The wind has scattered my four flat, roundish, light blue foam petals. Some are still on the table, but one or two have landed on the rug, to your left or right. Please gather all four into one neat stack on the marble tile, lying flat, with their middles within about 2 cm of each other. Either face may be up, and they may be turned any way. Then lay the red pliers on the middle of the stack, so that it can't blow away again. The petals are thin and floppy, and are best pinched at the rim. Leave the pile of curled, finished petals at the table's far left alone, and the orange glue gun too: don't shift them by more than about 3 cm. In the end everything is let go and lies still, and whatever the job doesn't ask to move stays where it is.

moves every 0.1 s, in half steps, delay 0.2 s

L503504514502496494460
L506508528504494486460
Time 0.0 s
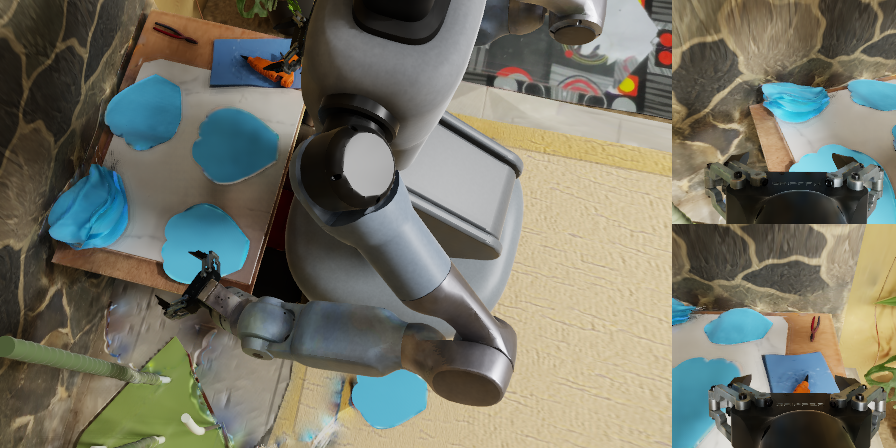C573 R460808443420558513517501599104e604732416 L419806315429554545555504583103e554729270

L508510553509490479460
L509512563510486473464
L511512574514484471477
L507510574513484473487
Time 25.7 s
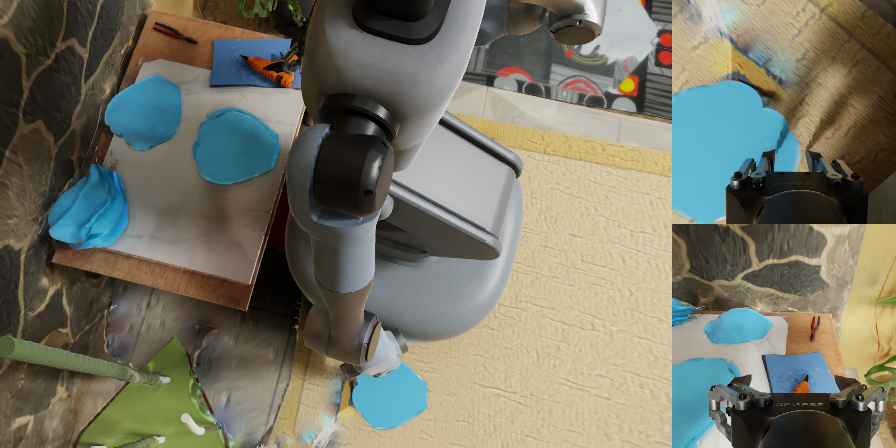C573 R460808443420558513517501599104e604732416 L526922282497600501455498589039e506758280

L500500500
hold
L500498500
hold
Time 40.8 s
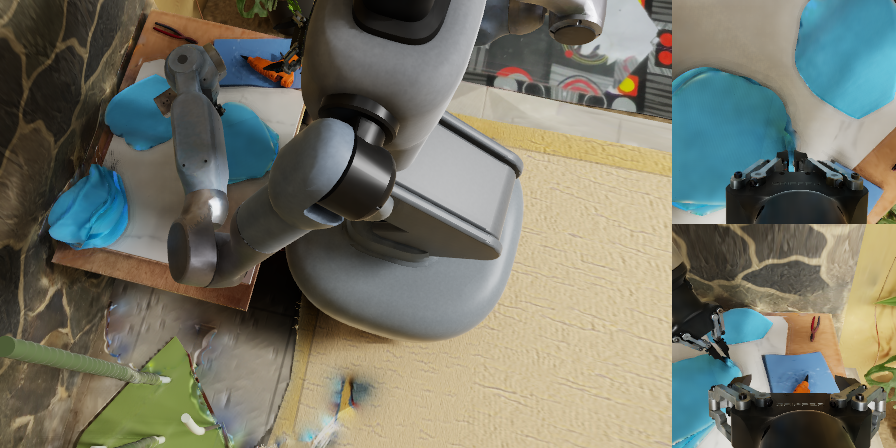C573 R460808443420558513517501599104e604732416 L431828416492597523446477581008e450749309

L493514503496500499492
L497514501
L497508501e486490510
L499504497e488490504
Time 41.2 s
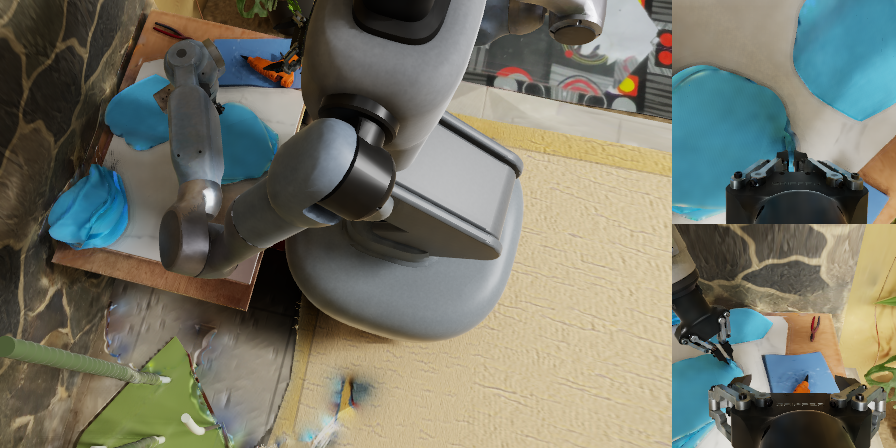C573 R460808443420558513517501599104e604732416 L429830417492598519446479582008e447748312

L496502495
L498502496
hold
hold
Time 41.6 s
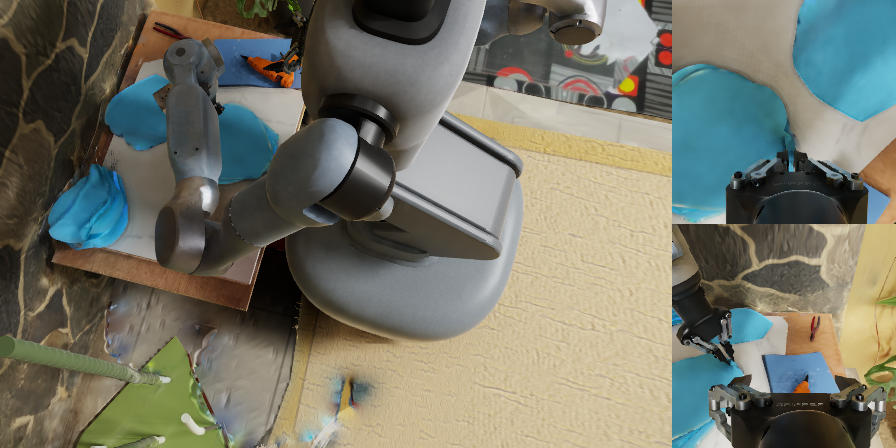C573 R460808443420558513517501599104e604732416 L429831417493598519446480582008e446746313

L499502497497498501518
L500500500497500501518
L501490503500500500515
L499482502500500500505
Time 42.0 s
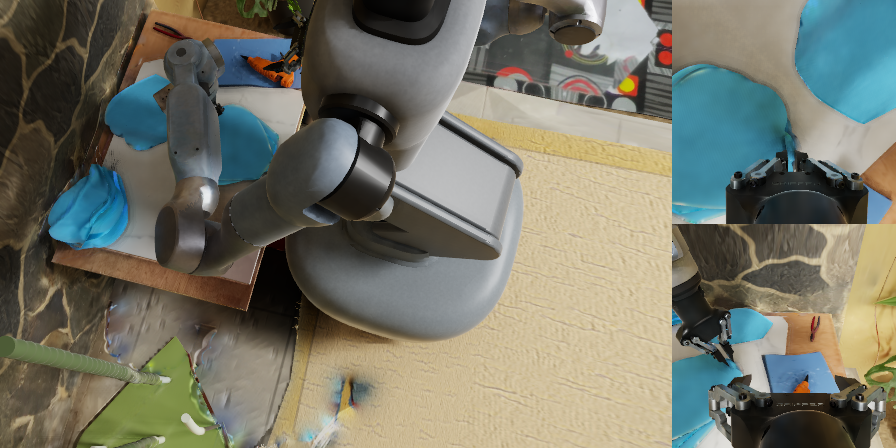C573 R460808443420558513517501599104e604732416 L429831416492598518446481582015e446746313

L477460487497496498500e468470494
L455442478494494498500e454454494
L429464470490492501500
L434498469489490498500
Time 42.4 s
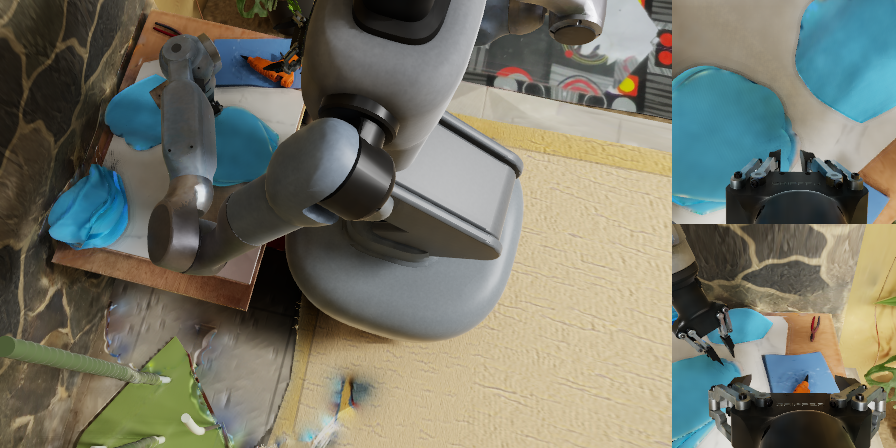C573 R460808443420558513517501599104e604732416 L427826415494598516444483581025e443744313

L436516466489488495500
L453512474491490496500
L458508480492492497500e478476512
L466506483493494496500e478476512
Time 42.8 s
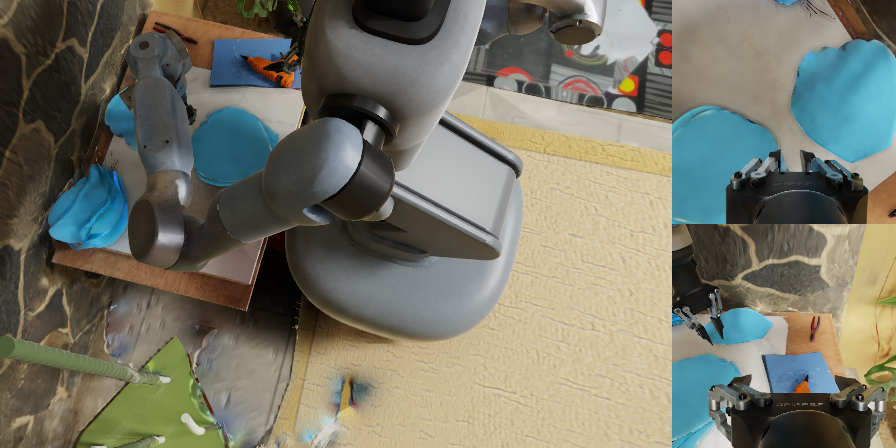C573 R460808443420558513517501599104e604732416 L415825408494599509439489579025e438738313

L462504482493494500500
L474506485494494498500
L482506491495496497500
L482504491
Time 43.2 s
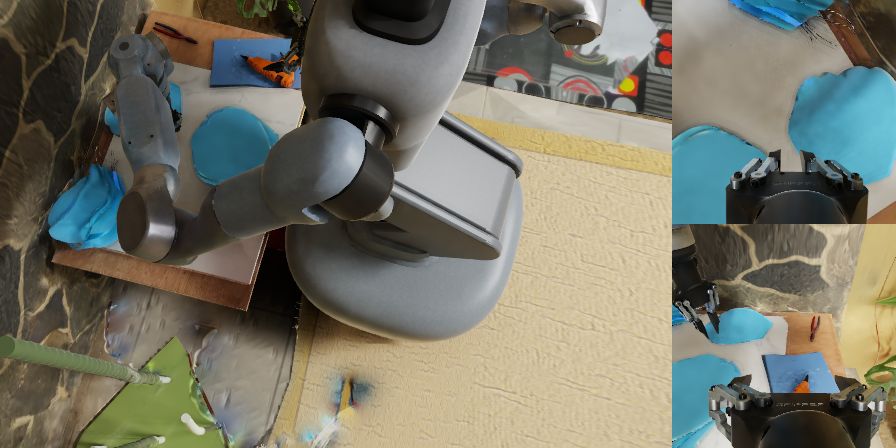C573 R460808443420558513517501599104e604732416 L408826405496600505436494576025e435735315

L484500495497496501500
L487500494496496499500
L487500494
L487502494
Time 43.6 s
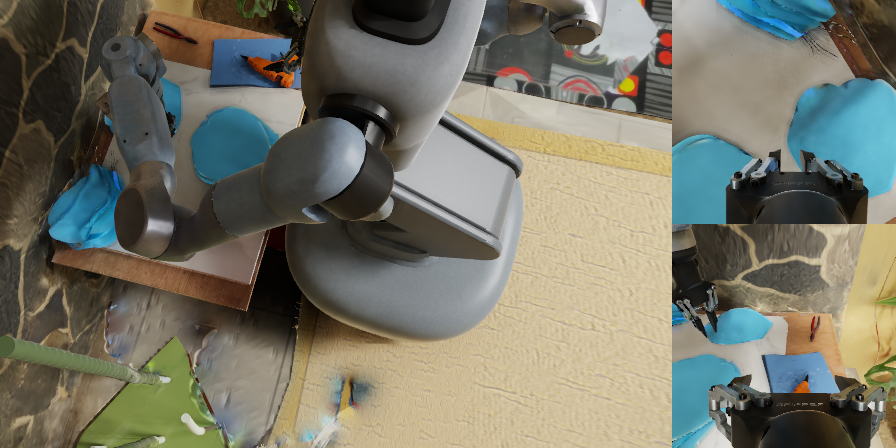C573 R460808443420558513517501599104e604732416 L405827403496600502434496575025e434735316

L493502496498498499500
L496500499e492490505
Le493490503
hold
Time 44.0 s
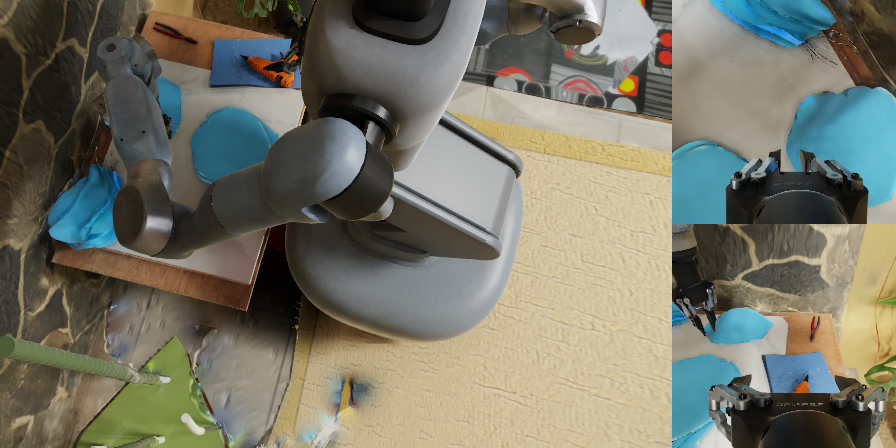C573 R460808443420558513517501599104e604732416 L403828402497600501433497574025e434734317

hold
hold
L500504500500500500515
L498510499500500500515
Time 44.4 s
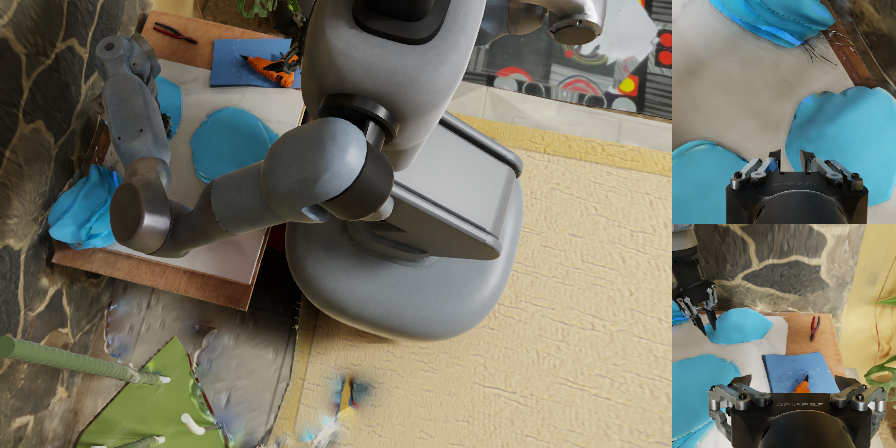C573 R460808443420558513517501599104e604732416 L403828402497600501433497574025e433733318

L498514499500500500511
L500516500
L500514500
L500514500
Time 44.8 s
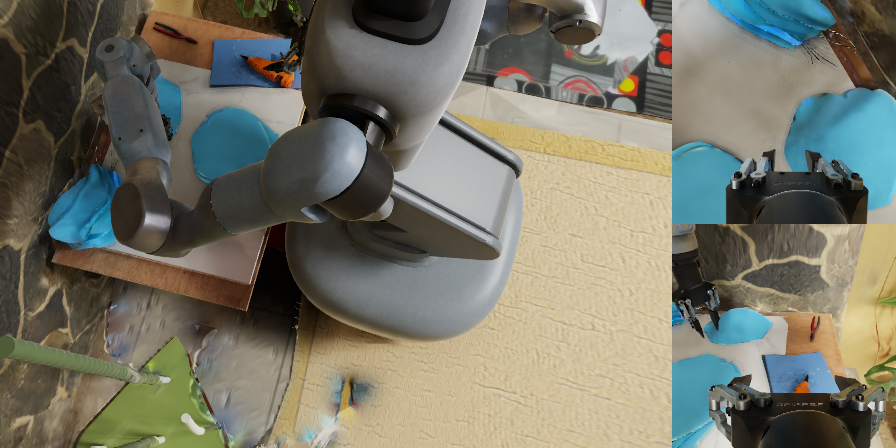C573 R460808443420558513517501599104e604732416 L402829402497600501433497574039e433733318

L501514498
L501514498
L501512498
L502510501
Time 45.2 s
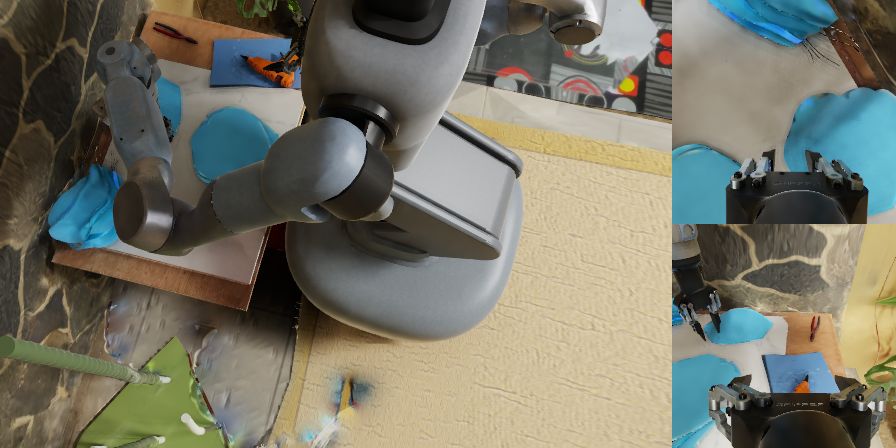C573 R460808443420558513517501599104e604732416 L402832402497600501433497574039e434734319

L502508501
L502508501
L501508498
L501508498
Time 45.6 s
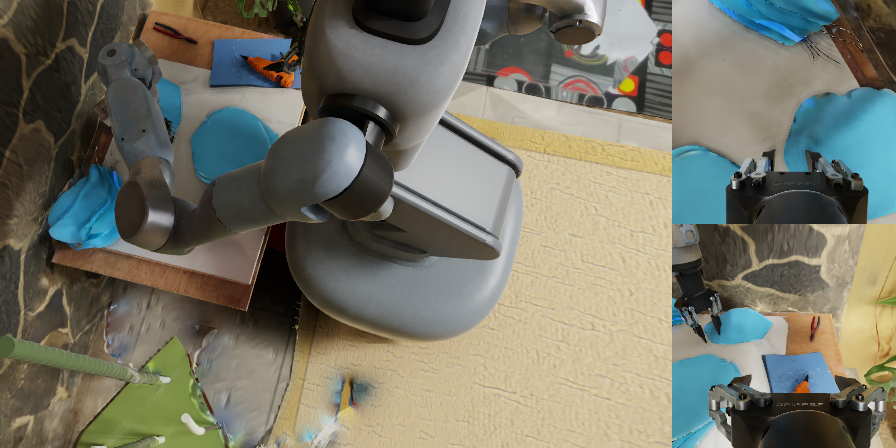C573 R460808443420558513517501599104e604732416 L402833402497600501433497574039e434735319

L501510498
L500500500
hold
L501498498
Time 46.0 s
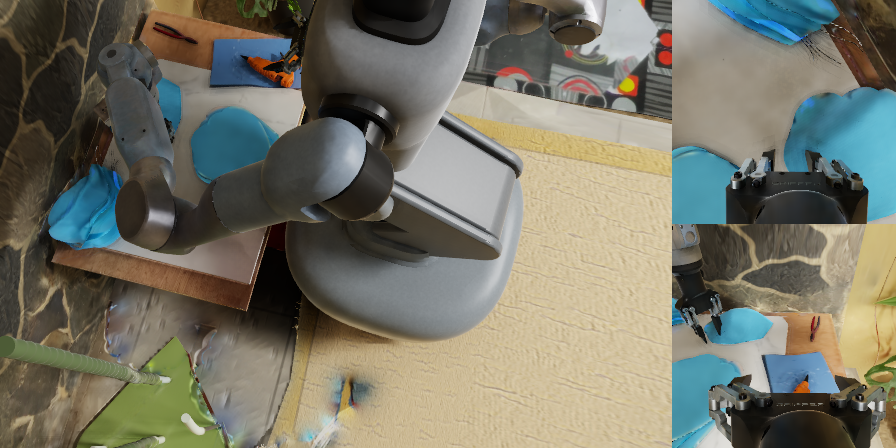C573 R460808443420558513517501599104e604732416 L402834402497600501433497574039e434735319

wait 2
L498500499500500500461
L498500499500500500461
L501502498500500500471
L501502498500500500491
L500500500500500500492
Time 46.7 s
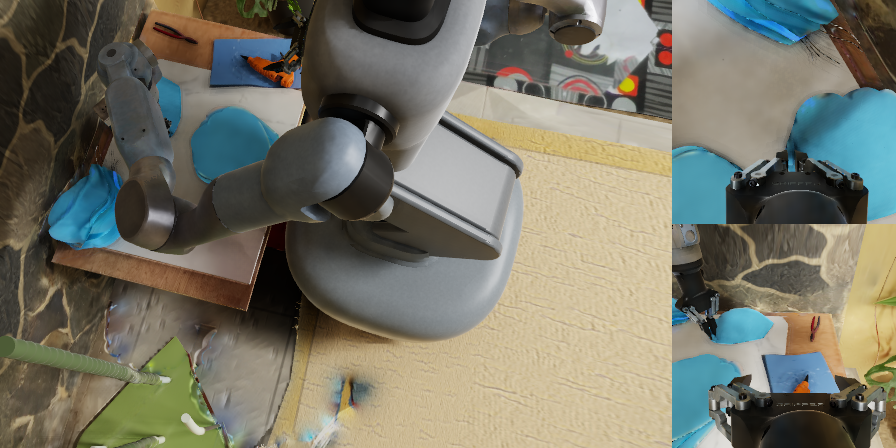C573 R460808443420558513517501599104e604732416 L402834402497600501433497574009e434735319

L502500501500500500492
L502500501500500500492
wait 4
L508480495507502504492
L517460489511506509492
L536442481517510514492
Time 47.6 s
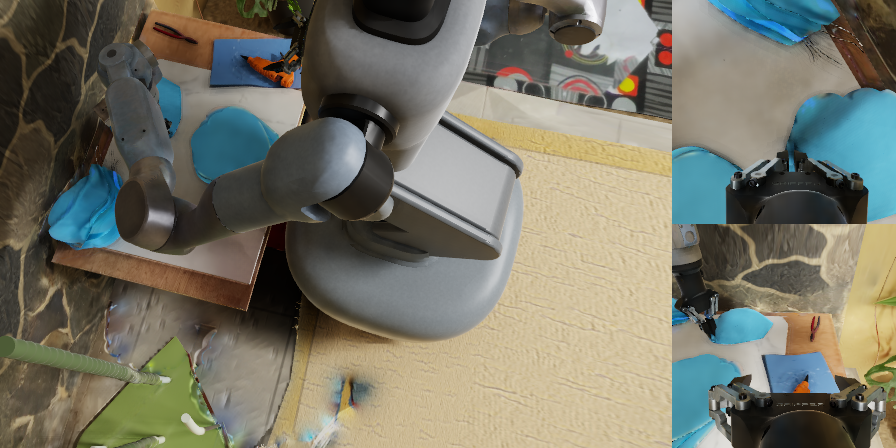C573 R460808443420558513517501599104e604732416 L402833402496600501433496574008e434735317

L560430482521514516492
L575448480517516511492
L578468487510516507492
L568484487507512504492
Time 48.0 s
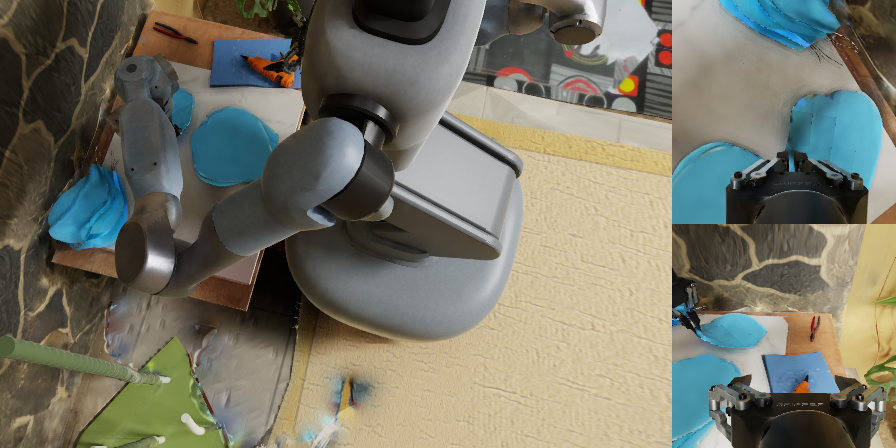C573 R460808443420558513517501599104e604732416 L409822397487598512439482577008e436734301

L566484486507512504492e527508455
L570486484507512504492e531508453
L572486485508510503492
L569488483508512503492
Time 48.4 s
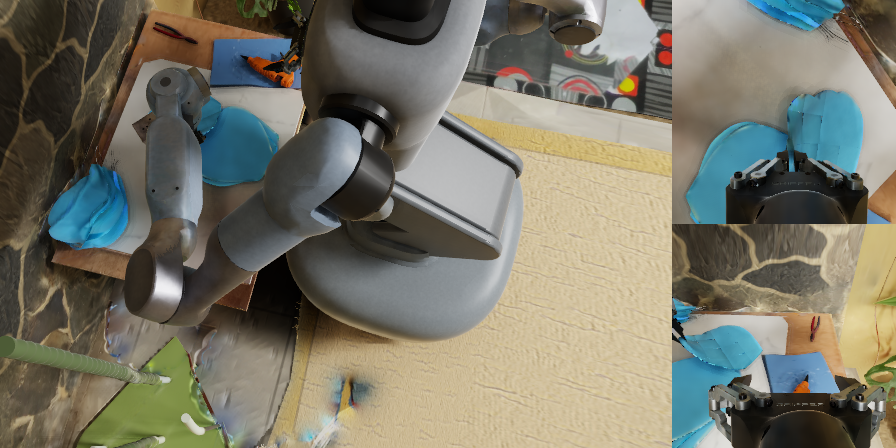C573 R460808443420558513517501599104e604732416 L423819394485597519447476581008e441734290

L570490477507512504492
L564492479505512503492
L559506469498508496492e529508471
L552518457490504493492e526512481
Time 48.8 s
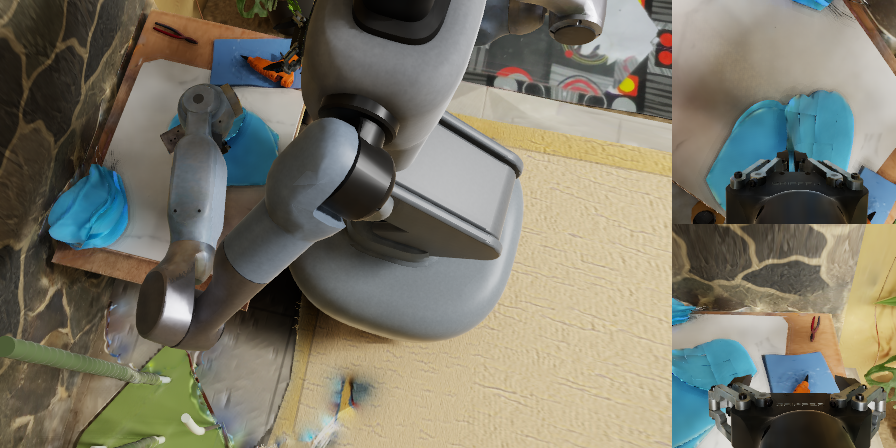C573 R460808443420558513517501599104e604732416 L436816390483596524454471584008e446734282

L541520462490502493492
L526526467492502495492
L517532466491500496492
L515536467491500496492
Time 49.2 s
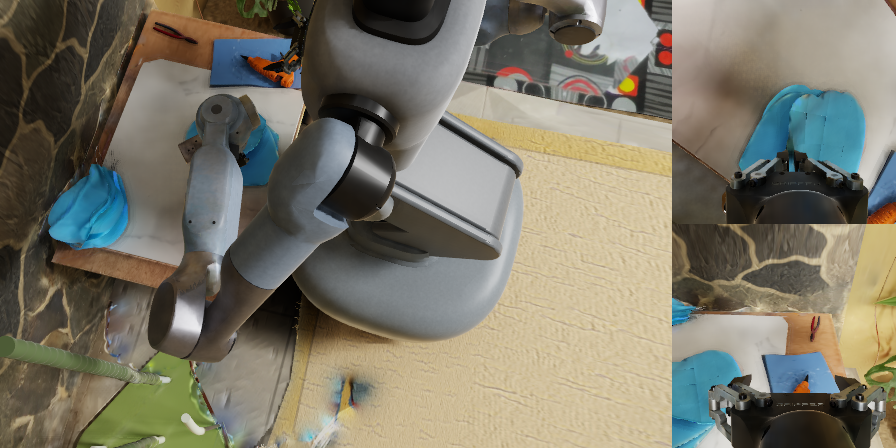C573 R460808443420558513517501599104e604732416 L446819384488597520455476586008e450735278

L513530473492500497492
L507522478
L505520484
L500518488
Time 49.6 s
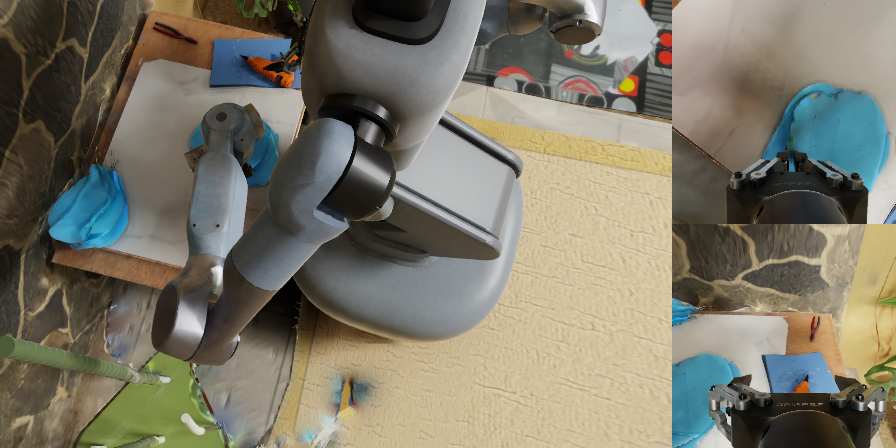C573 R460808443420558513517501599104e604732416 L449825378490598515455482588008e451735277

L502518489
L501516491
L501516491
L501516491
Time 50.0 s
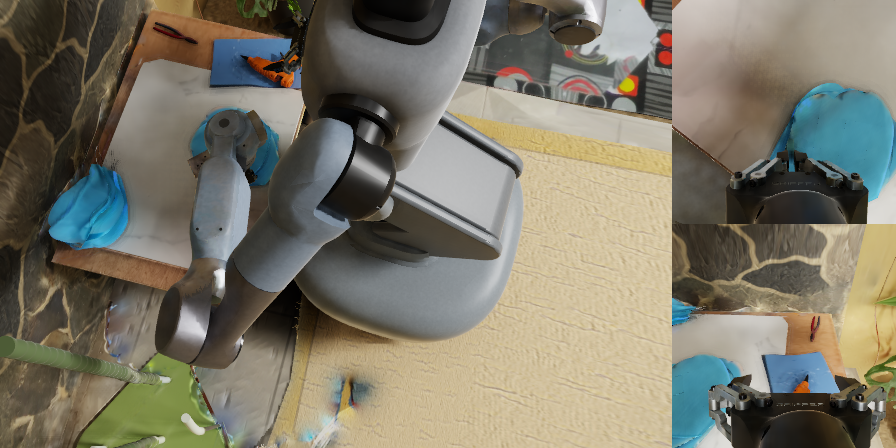C573 R460808443420558513517501599104e604732416 L450829376490598515455482587008e452736276

L500512493
L501506496
L498502496e508506498
Le507506500
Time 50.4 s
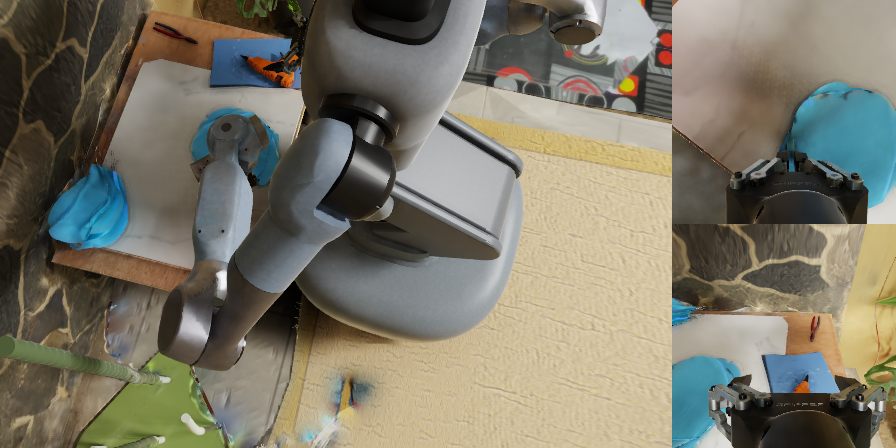C573 R460808443420558513517501599104e604732416 L450831375490598515455482588008e453736276

hold
hold
hold
hold
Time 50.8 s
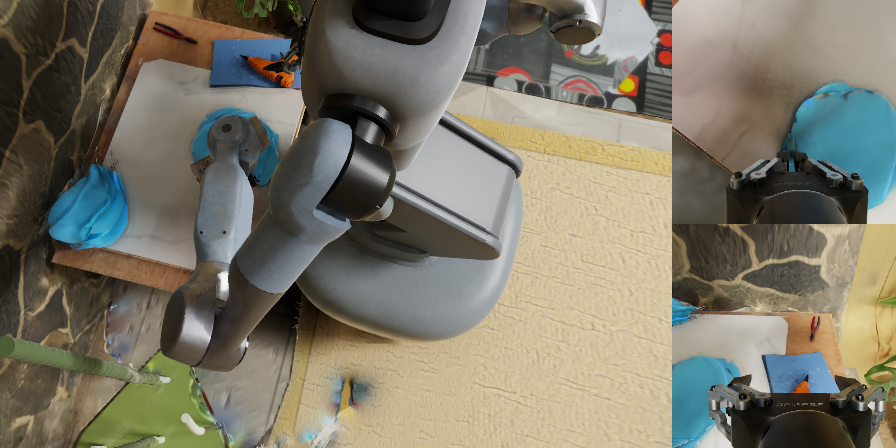C573 R460808443420558513517501599104e604732416 L450831375490598515455482588008e454737275

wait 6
R480504508495502497460 L500500500498500499518
R459508519490504493460 L500498500498500499518
R438506529489504495460e453558558 L499492504500500500515
R433508533487504494475e445558574 L501488503501500498505
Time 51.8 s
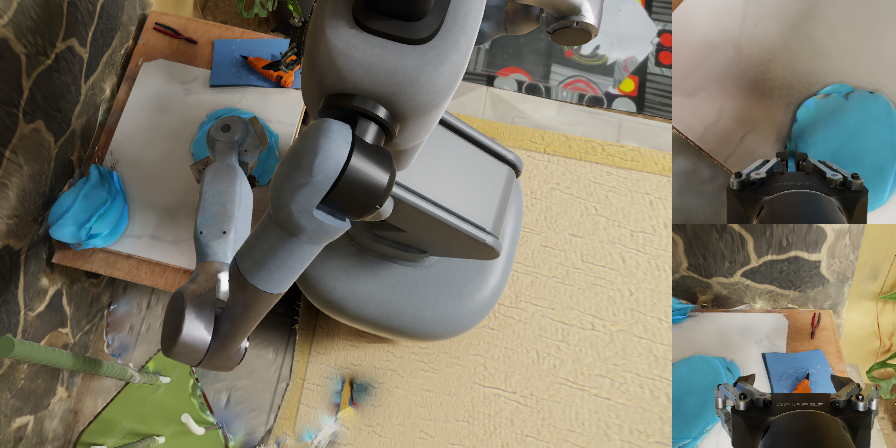C573 R458809443421560512518503598085e602735417 L450831374490599514455483588015e454737275

R431512532488504492487 L501484503
R455504518493502496495 L499490502
R457506522491504496500e457530548 L498482499
R446514527487504491500e441538562 L499472494
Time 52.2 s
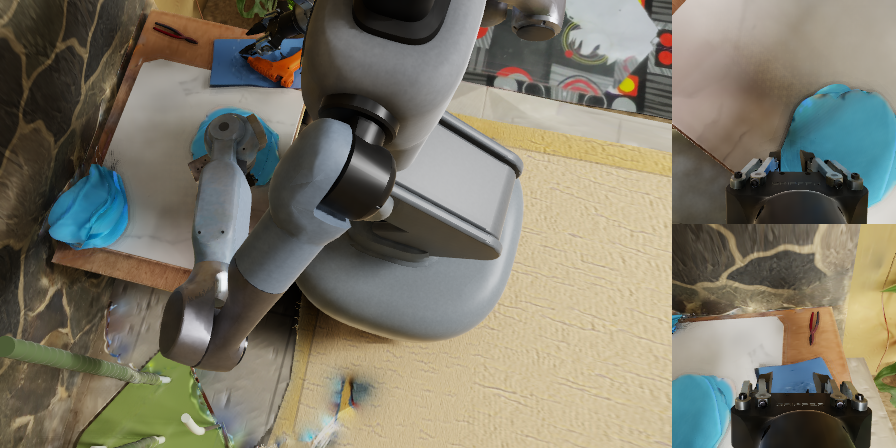C573 R445811449424565509521511597051e590747428 L450829375491599514455483588025e453736275

R435510534488504492500 L497468493
R435512529489506488500 L494458484502502501500
R438520533490506482500e413506644 L487446472500506500500
R445512529497502486500e425492640 L486452477500506500500
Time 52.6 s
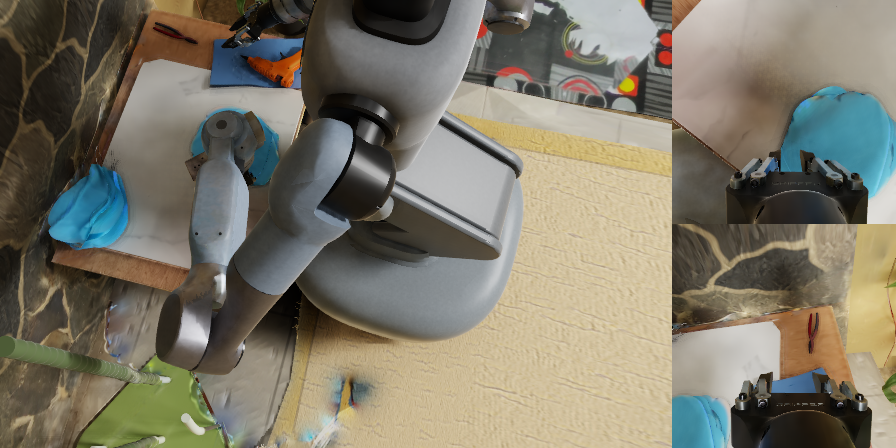C573 R435815454430571505527520594051e577753440 L449823373491599514455483588025e453733272

R451516528500500481500 L479460470503512499500
R449522519500502474500 L477464451503518499500
R450510529504502479500e395470606 L470470454502514501500
R454512523503500478500e394464589 L474472456501514498500
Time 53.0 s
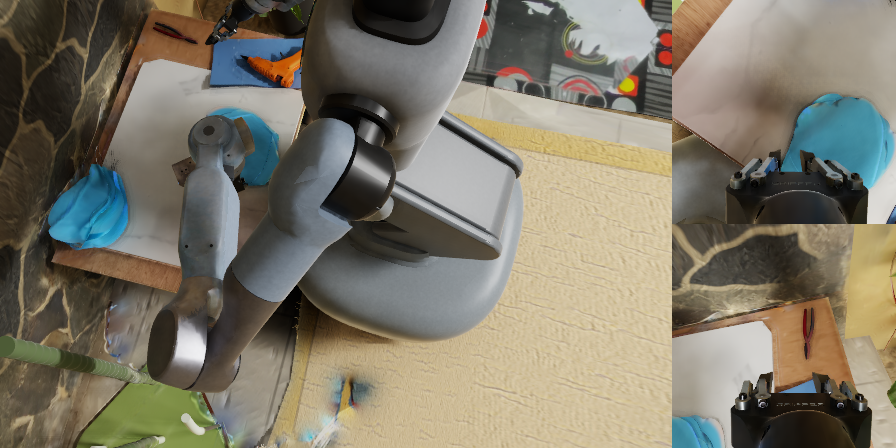C573 R425818459442581504532519593051e560751464 L446815365493598516464482591025e453725265

R455520525503502473500 L469472449501516498500
R454512530504502479500 L468476450502514501500
R456516526503502478500e393456550 L471474453502514501500
R457522529503502473500e379444550 L472470448501518498500
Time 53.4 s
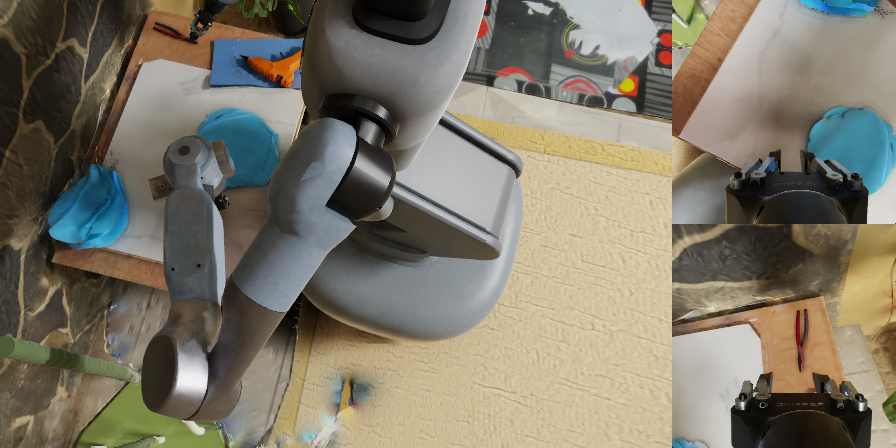C573 R417821462454589505536514592051e540746478 L441810357495598518473482594025e455715257

R455512533504502479500 L470472454500514500500
R458514535505504477500 L467474452502514501500
R458524528503504473500 L470472447503518499500
R455514528504502479500e384428513 L467474448500512500500
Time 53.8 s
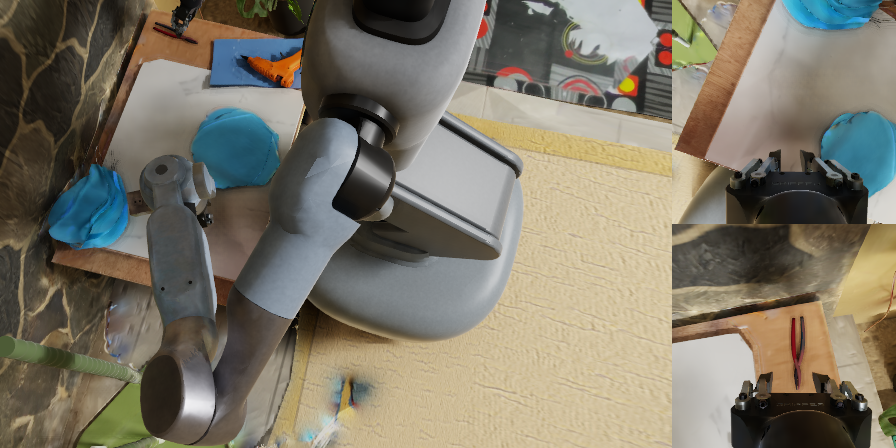C573 R410824465470595506539507592051e519737486 L437805347498598519484481597025e459705250

R469508532505502484500e416440507 L472476458500510500500
R479506525503502488500 L476480463501512498500
R482506512501502491500 L475482465500510500500
R486504510502502494500 L480486472502508501500
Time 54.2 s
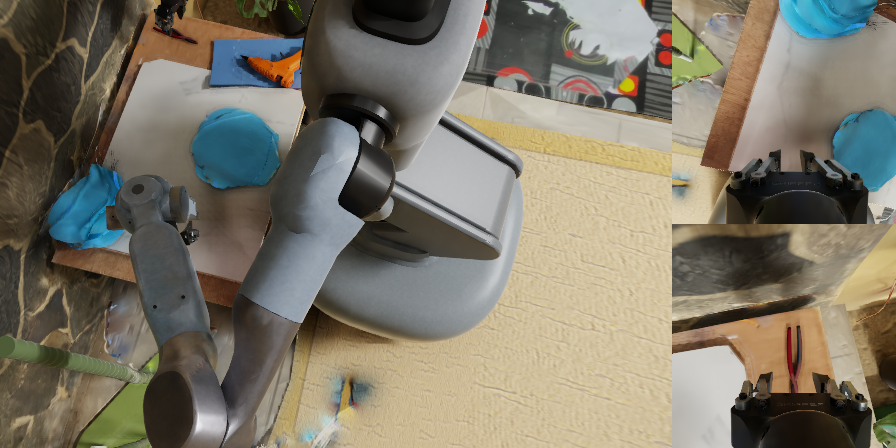C573 R403827469485599507541500591051e499726487 L432800337502598520496480598025e464696245

R492504509 L485488478
R495502504e478470505 L487490480500504500500
Re480466508 L490492486
R498496506 L490492489500504500500
